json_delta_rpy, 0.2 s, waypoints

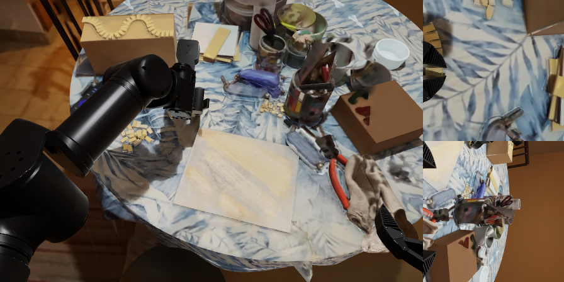R 371 -331 196, 93 25 -26, 26 -97 0, 94. L 680 59 22, 46 -4 -89, -7 -100 0, 10. Camera 153 -14 692, 54 2 -84, 4 -100 0

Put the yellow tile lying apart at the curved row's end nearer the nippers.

{"left": {"position": {"x": 0.4, "y": -0.3, "z": 0.4}, "rotation": {"roll": 0.1, "pitch": 0.8, "yaw": 0.5}, "grip": 0.24}}
